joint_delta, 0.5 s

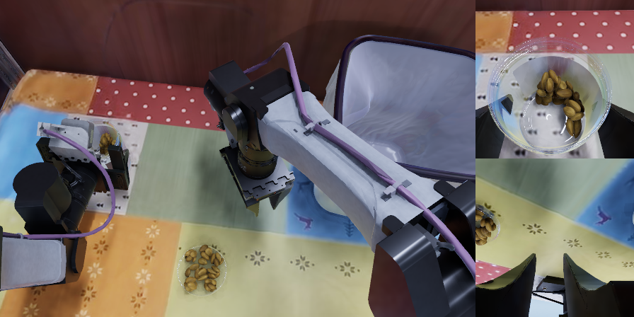R joints 30 108 87 -70 0 10, 268 -66 102, -1 0 -100, 35 -94 0, 28. L joints 3 100 22 63 12 4, 398 222 59, 96 -15 -25, -16 -99 -2, 84. Camera 58 -5 719, 43 -3 -90, -4 -100 2

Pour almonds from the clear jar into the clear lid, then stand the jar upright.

R500500500500500500499 L502543507558491481489
